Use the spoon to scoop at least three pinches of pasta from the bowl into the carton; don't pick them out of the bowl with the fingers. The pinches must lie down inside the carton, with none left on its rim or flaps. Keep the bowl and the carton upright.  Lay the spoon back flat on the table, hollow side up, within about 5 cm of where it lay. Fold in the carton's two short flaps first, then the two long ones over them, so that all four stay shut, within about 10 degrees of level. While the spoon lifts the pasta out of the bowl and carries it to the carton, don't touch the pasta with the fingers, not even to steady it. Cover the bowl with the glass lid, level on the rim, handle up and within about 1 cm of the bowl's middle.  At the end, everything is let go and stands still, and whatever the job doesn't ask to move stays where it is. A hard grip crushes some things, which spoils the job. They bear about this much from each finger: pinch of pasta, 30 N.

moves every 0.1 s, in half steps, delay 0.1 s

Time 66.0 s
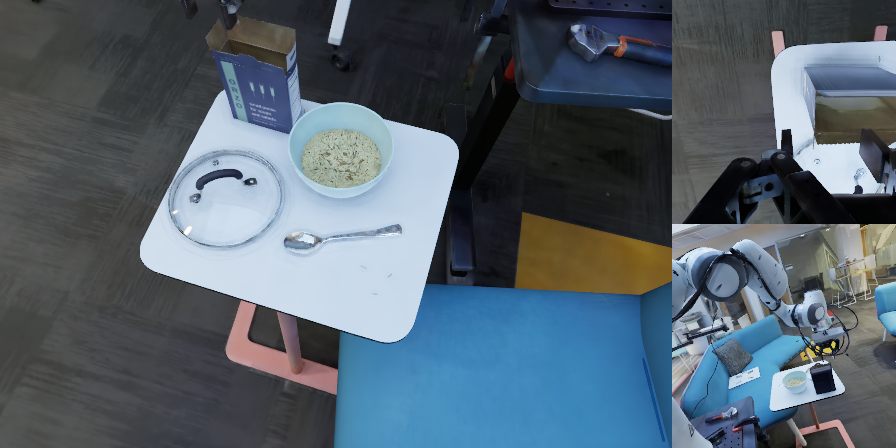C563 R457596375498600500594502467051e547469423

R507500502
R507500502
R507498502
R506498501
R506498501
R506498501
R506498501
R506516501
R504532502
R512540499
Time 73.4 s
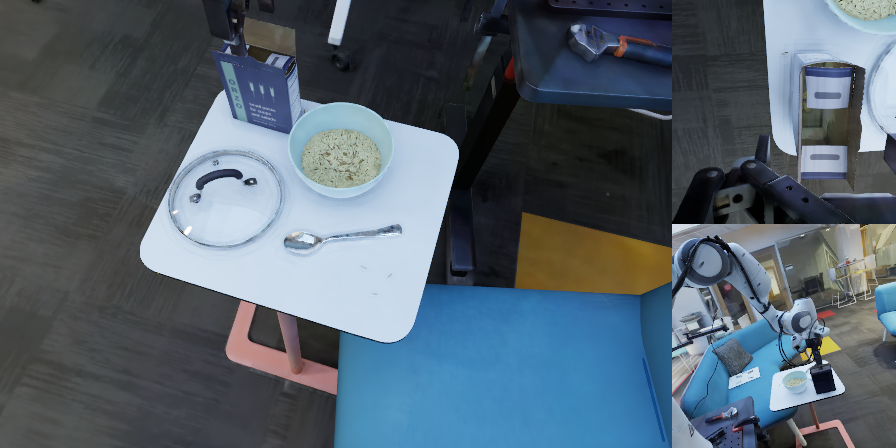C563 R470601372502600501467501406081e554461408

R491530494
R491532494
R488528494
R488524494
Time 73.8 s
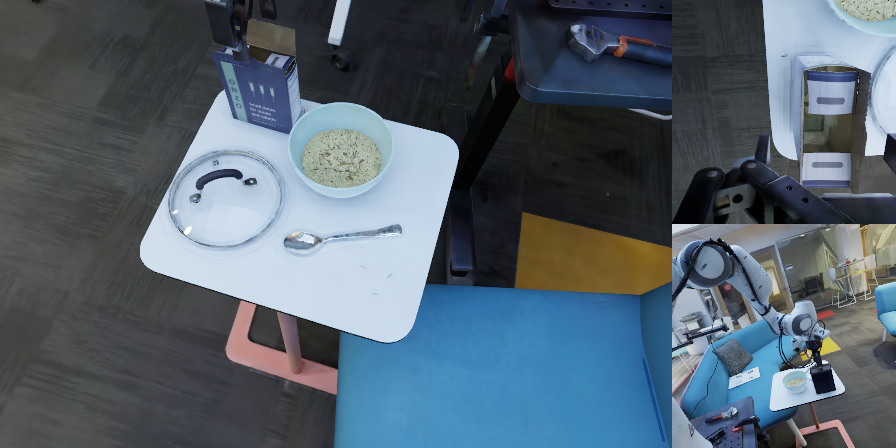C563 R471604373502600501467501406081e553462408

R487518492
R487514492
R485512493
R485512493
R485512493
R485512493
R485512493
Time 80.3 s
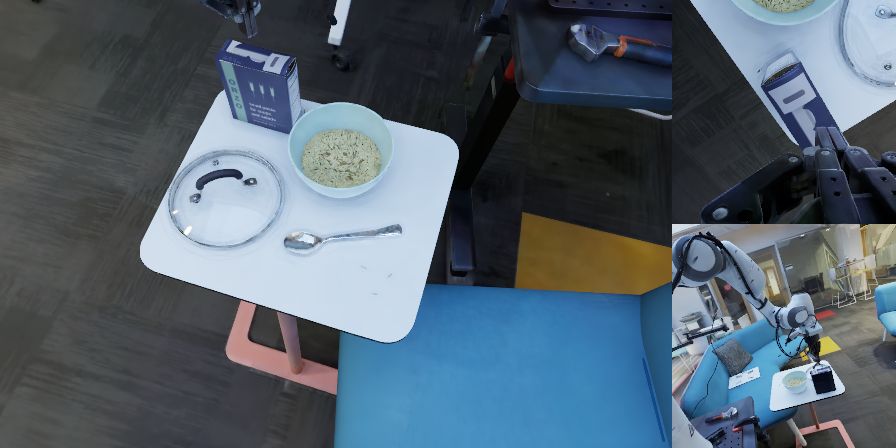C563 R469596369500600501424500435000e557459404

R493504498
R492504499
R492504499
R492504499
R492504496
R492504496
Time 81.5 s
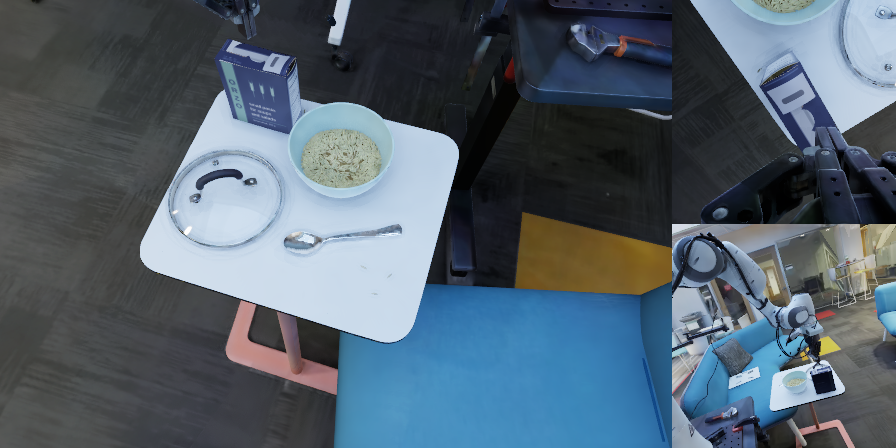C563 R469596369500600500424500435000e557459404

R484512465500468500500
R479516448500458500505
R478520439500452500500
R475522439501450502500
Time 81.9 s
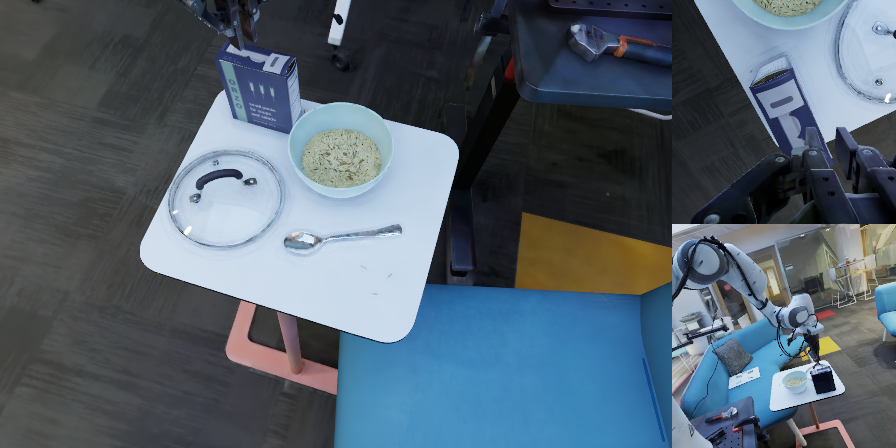C563 R468597365500600500434500425012e556461402

R474522440501448502505
R473522443501448502509
R472520444501448502507
R469520444501448502507
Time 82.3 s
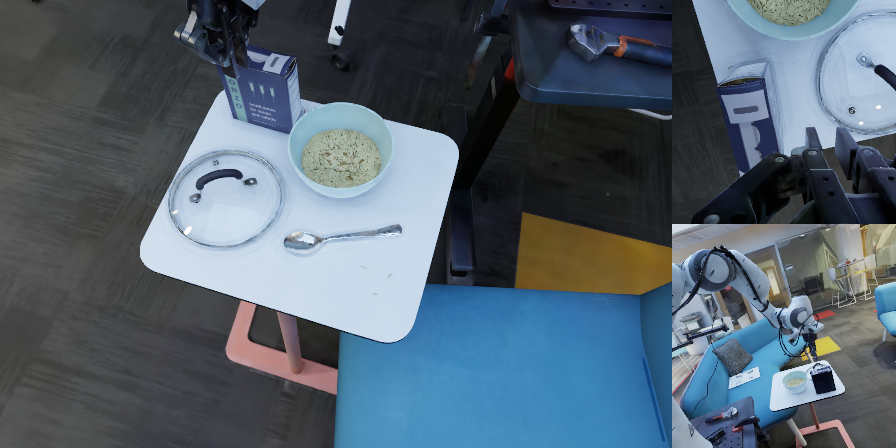C563 R466600355500600500456500410017e553466400

R469520444501448502500
R468522442501448502509
R468524442501448502500
R470528445501448502508
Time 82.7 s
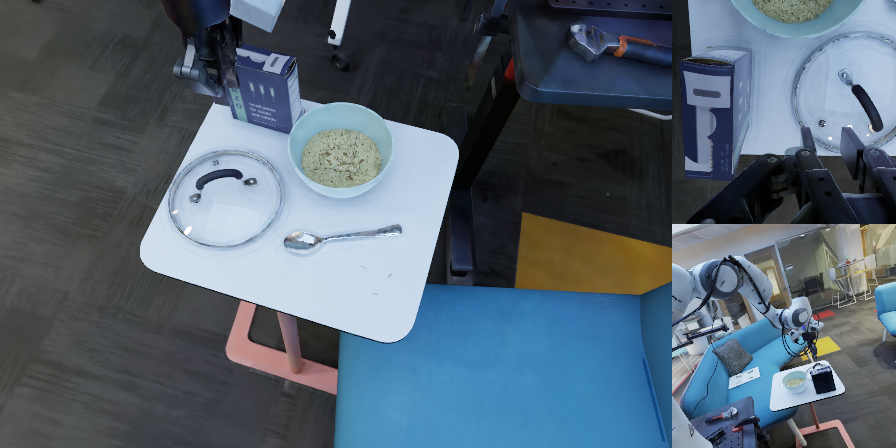C563 R463602347500600500480500402025e550472398

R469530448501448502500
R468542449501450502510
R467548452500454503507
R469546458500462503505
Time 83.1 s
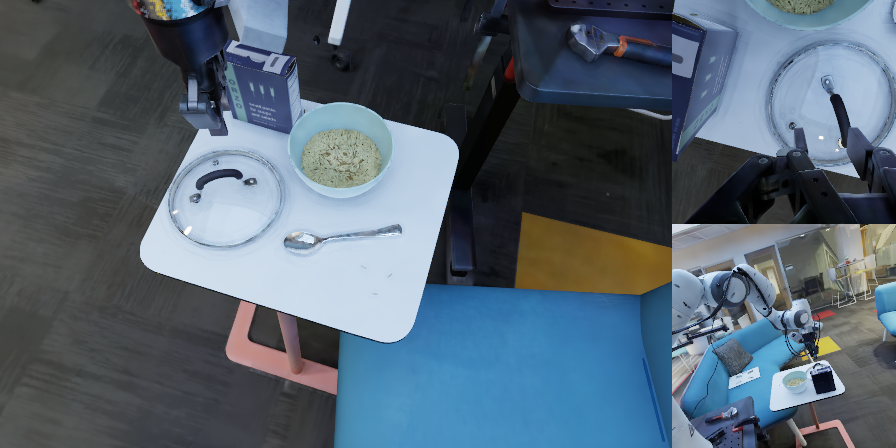C563 R461607340501600501506501400036e547480396

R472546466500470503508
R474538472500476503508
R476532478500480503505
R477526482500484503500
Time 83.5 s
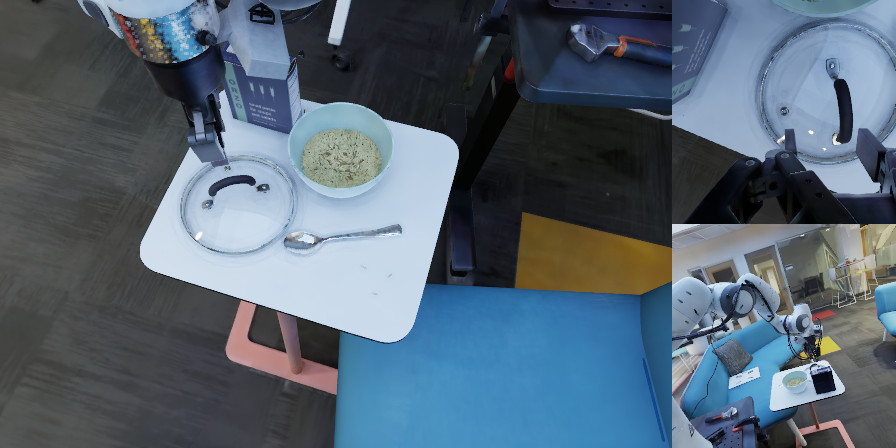C563 R460614335501600501521501402046e545488394

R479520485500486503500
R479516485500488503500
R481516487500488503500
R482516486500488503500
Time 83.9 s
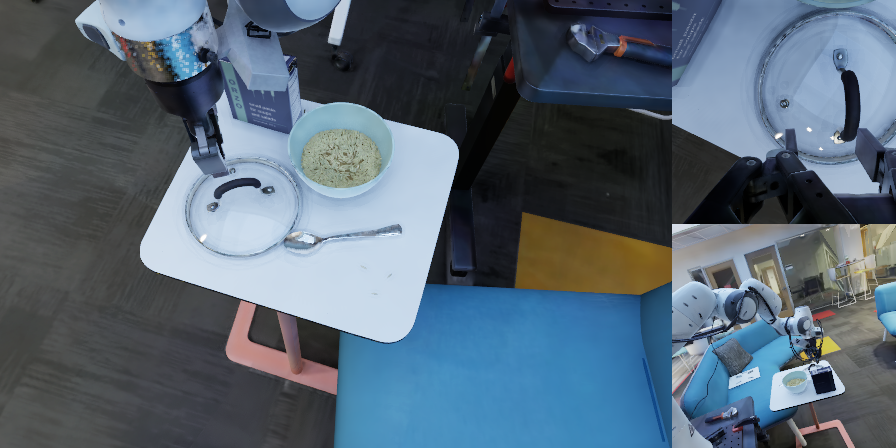C563 R459617334501600501527500404045e544493393

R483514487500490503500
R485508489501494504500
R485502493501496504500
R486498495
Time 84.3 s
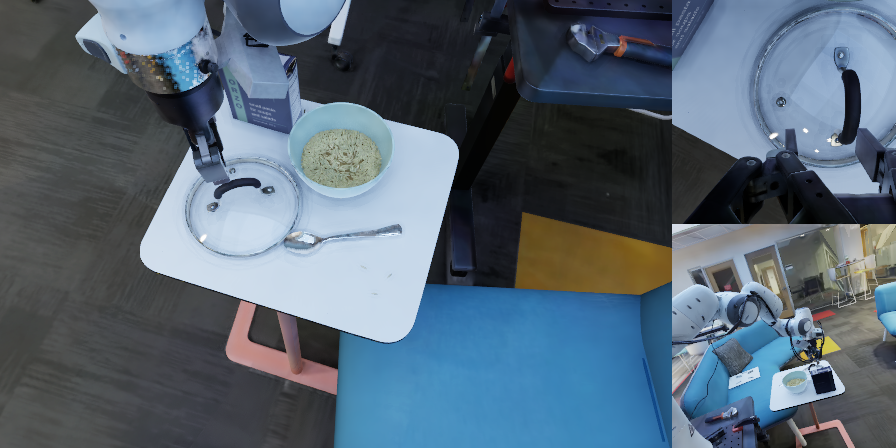C563 R459620333501600501531500405045e544496392

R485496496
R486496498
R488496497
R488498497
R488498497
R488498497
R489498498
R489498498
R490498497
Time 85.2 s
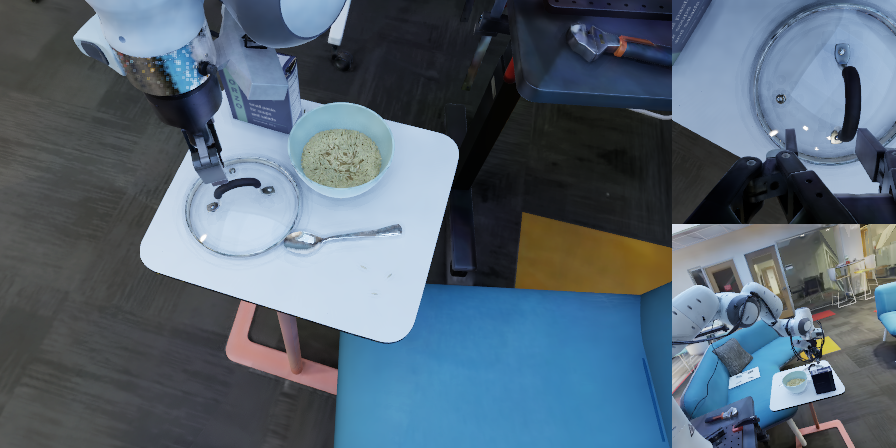C563 R458620332500600501532501405045e544496392

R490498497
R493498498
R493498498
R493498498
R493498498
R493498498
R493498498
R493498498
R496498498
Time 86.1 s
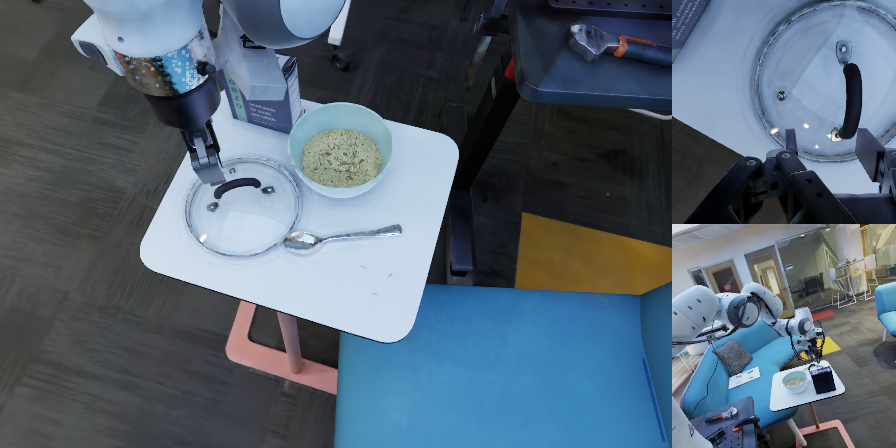C563 R457619332500600502532502405045e544497392

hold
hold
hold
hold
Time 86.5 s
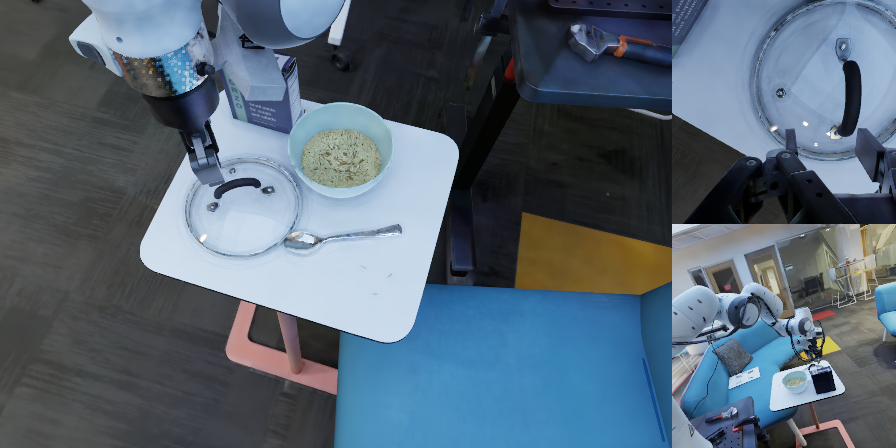C563 R457619332499600501533501406045e544497392

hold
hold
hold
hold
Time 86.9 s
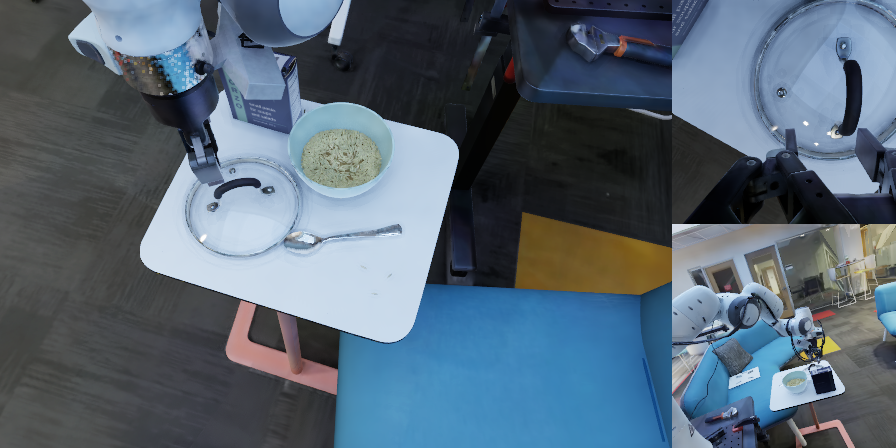C563 R457619332500600501532501405045e543497392

hold
R514502492
R527504486
R537508480
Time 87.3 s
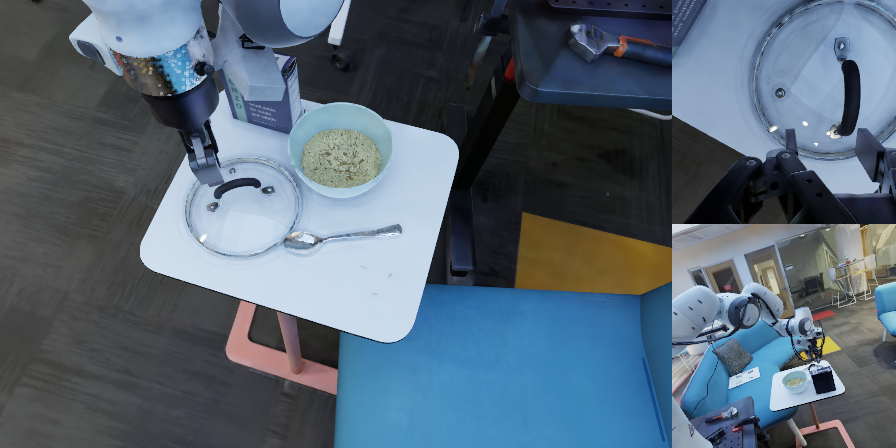C563 R457619332500600501532501405045e544497392

R545510480
R535506487
R524510492
R514512499
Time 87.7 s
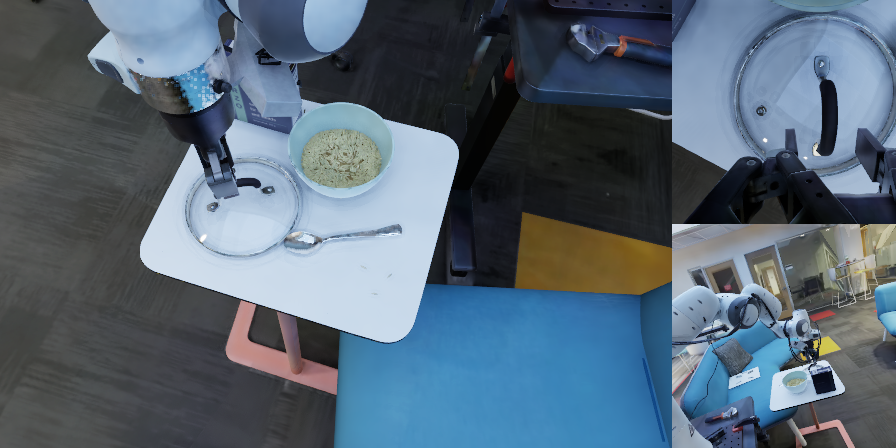C563 R462622328501600501532501405045e544497391

R508510501
R504514502
R501516502
R501520502
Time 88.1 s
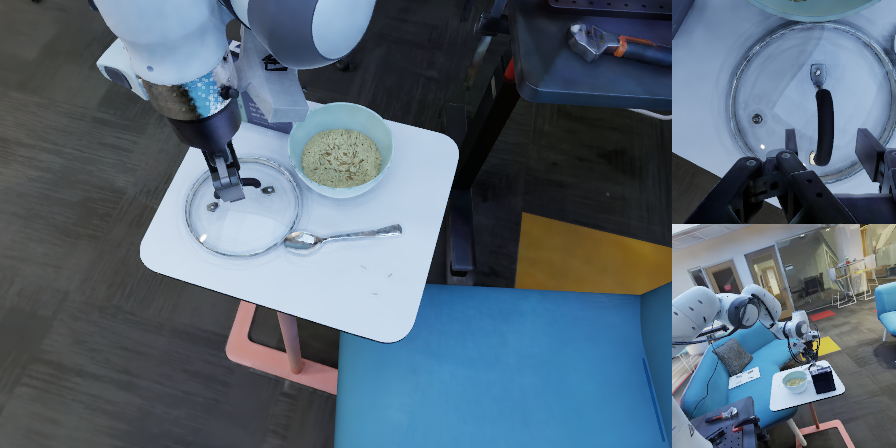C563 R463623328502600502532501405045e544497391

R498520501
R498518501498500507500
R496516501498500507500
R494512502
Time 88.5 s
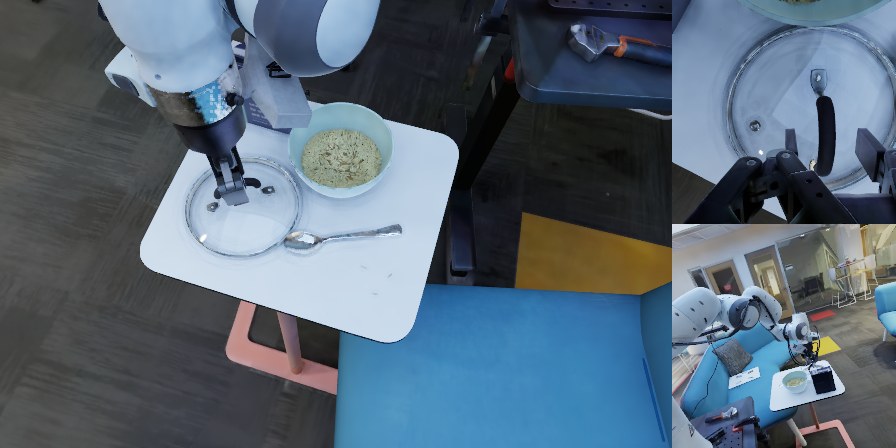C563 R464626328502600501532500405045e544498391

R494508502
R492504503
R492502503
R492502503
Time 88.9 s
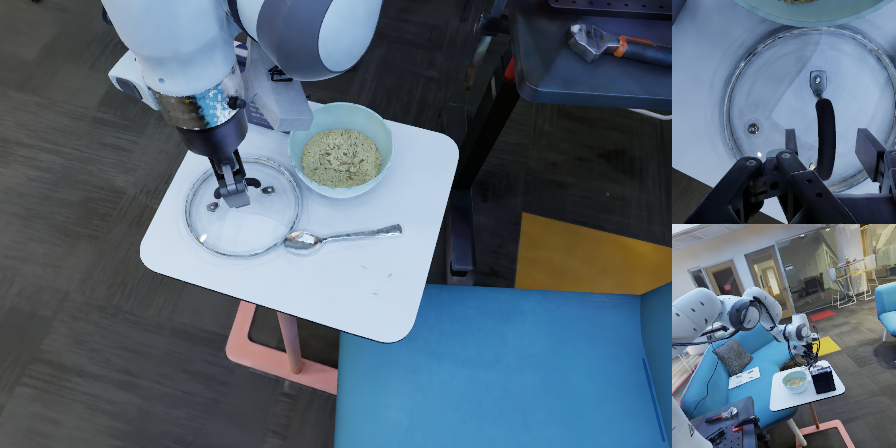C563 R464627328502600501532500405045e544499391

R492502503
R492502503
R492502503
R495502504
hold
R506500501
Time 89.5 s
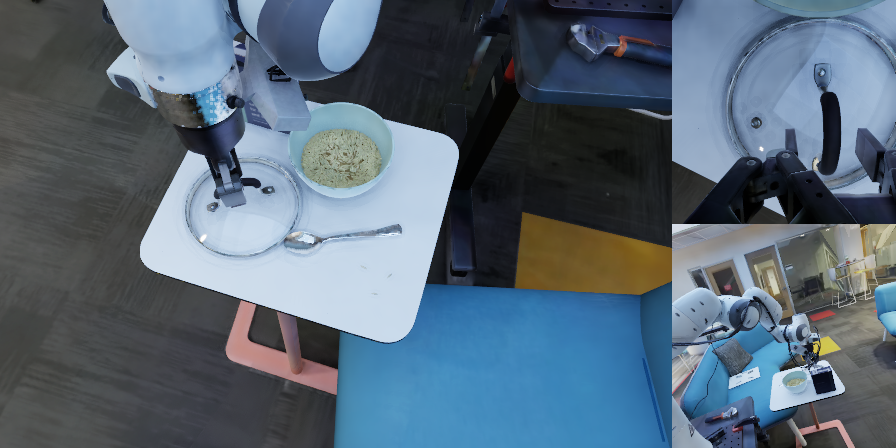C563 R463627328500600500532500405045e544499391

R504498499
R506498501
R504498502
R504498502
R504498502
R504496499
R504496499
R504496499
R504496502
R504496502
R504496502
R504496502
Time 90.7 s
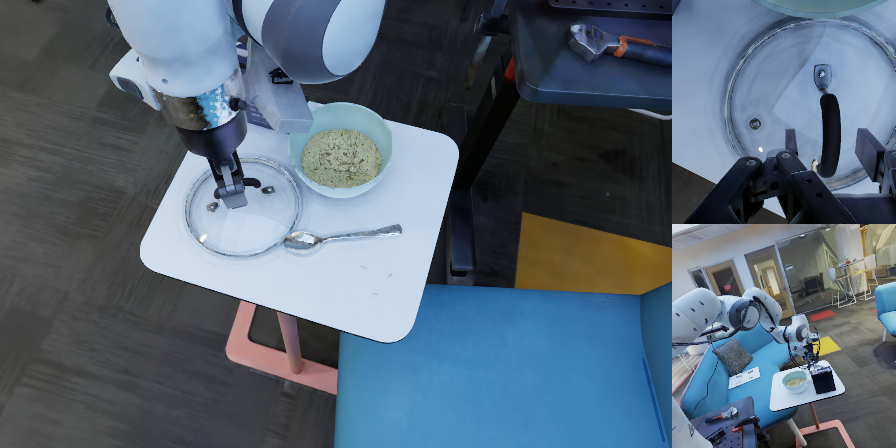C563 R463628328499600500532501405045e544499390

R503494500
R503494500
R501494502502500499460
R501494502502500499460
R501494502502500499460
R501494502502500499469
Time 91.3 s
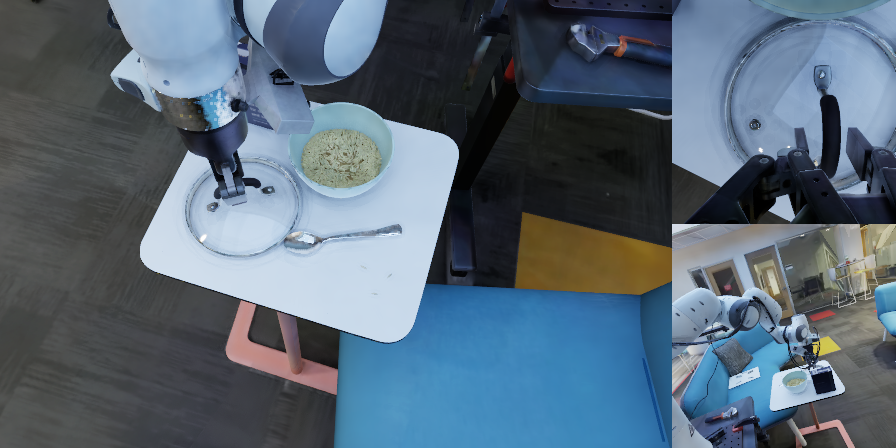C563 R463628328499600500532501405027e544499390

R501494502502500499479
R501494502500500497488
R501494502500500497488
R501494502500500497488
R501494502
R501494502
R501494502
R501494502
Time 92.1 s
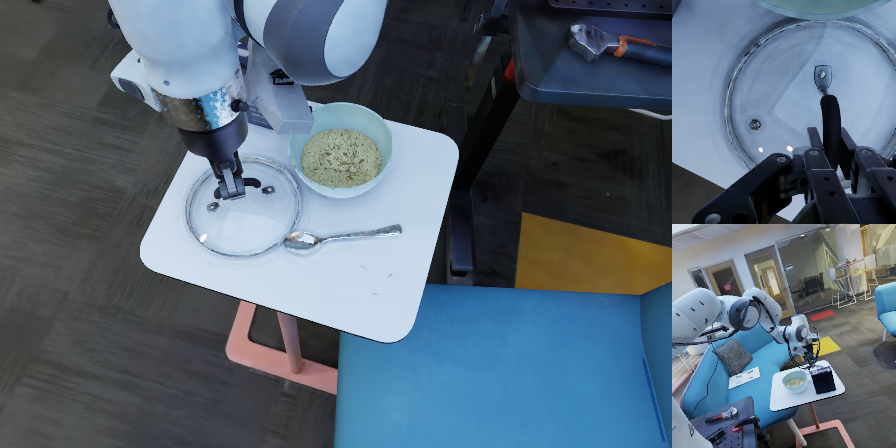C563 R463628328499600501532501405013e544499390

R494480499
R485468496
R478446494
R473430490
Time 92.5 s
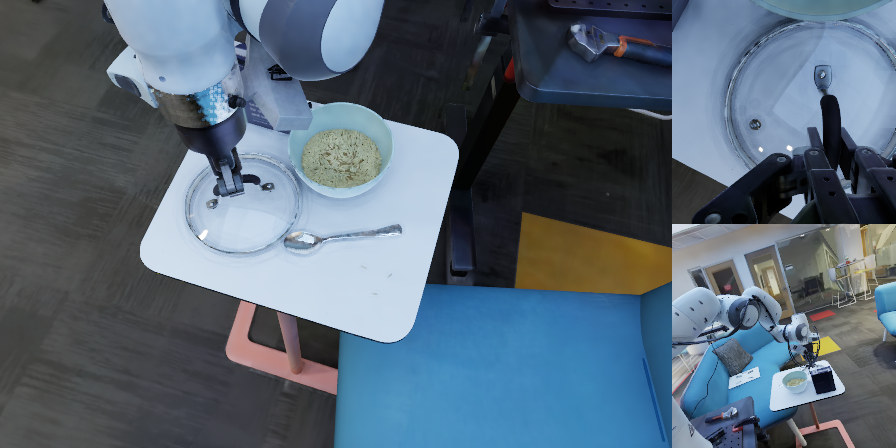C563 R463625329500600502532502405013e544498390

R479408491
R486392491
R504384495
R522382499496496498490
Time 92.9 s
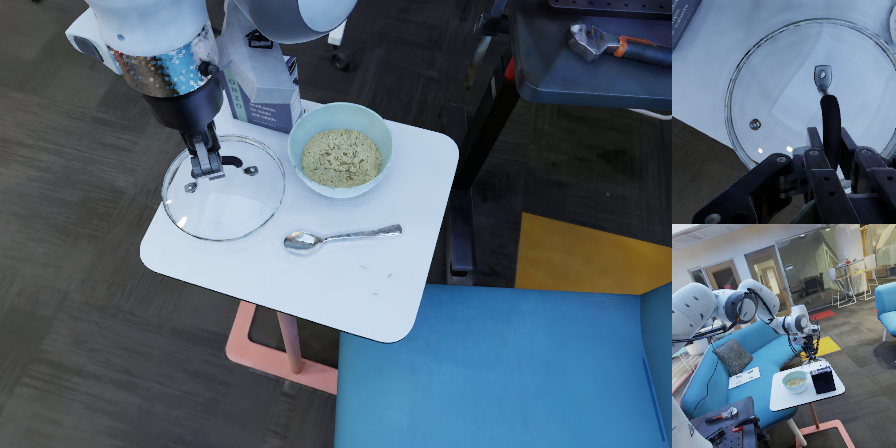C563 R459613328498600502530503405013e545492391

R557414510496496498490
R588448522496496495490
R592476524
R598494525
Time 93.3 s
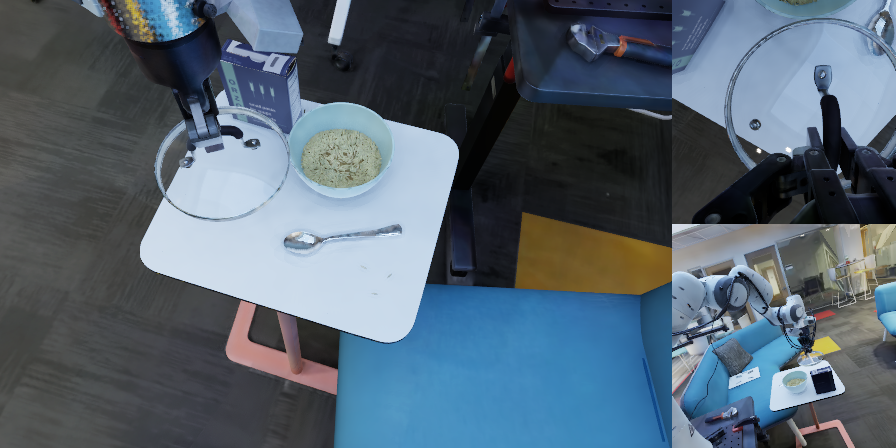C563 R464600329499600503532503405013e549480393

R599500524493500500490
R589500520494500502490
R593498522494500502490
R594496523495500504490
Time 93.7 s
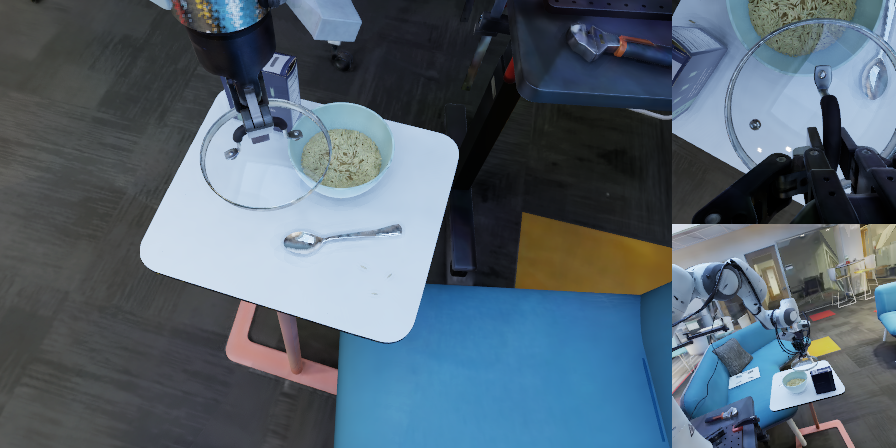C563 R476601333501600503532503405013e552471395

R583494521494500505490
R574496523494500505490
R565496524494498505490
R546494519494498505490
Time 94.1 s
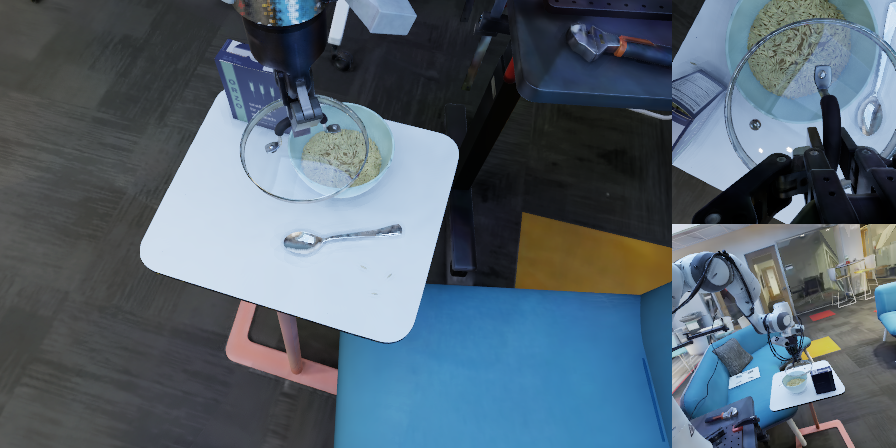C563 R488603337502600503531502405013e556464397

R537496517495498506490
R532496514495498506490
R531498512495498506490
R522496506495498506490
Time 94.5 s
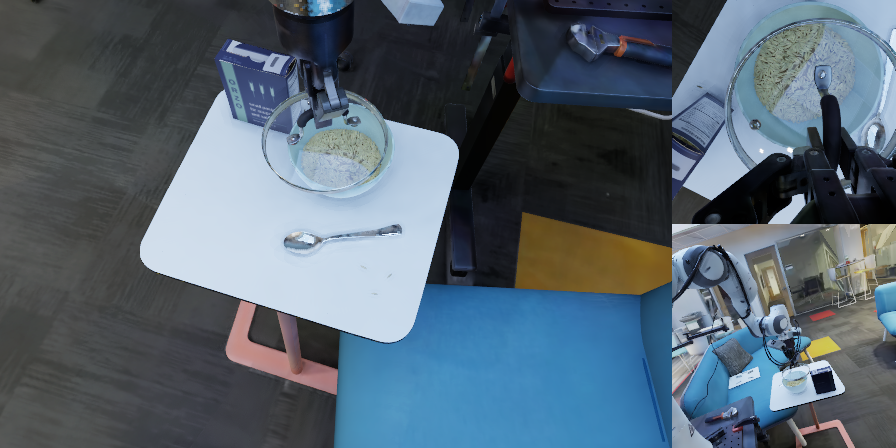C563 R494604341502600503531502405013e558460398

R516496505495498506490
R512494503495498506490
R512496503495498506490
R512496503496498505490
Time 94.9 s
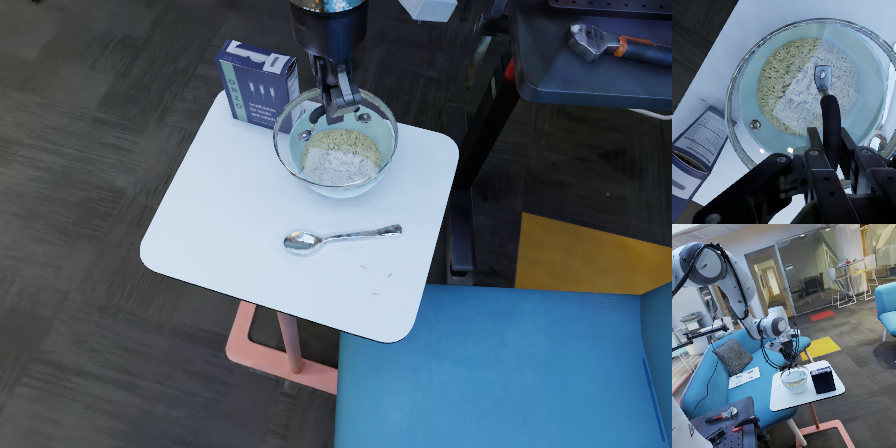C563 R497605343502600502531501405013e559459399

R512496503496498505490
R511496502496498508490
R506494498496496508490
R502492496496496508490
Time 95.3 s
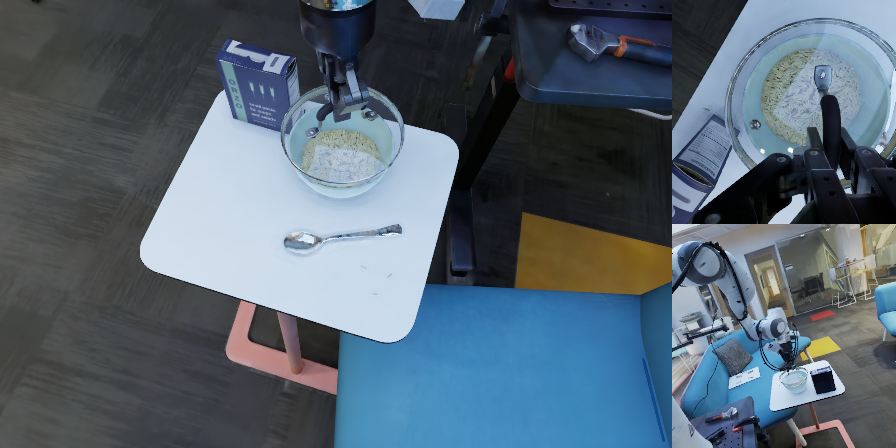C563 R499605344503600503531502405013e559458400

R500490493495496506490
R497490492495498506490
R497492492495498506490
R496492491495498506490
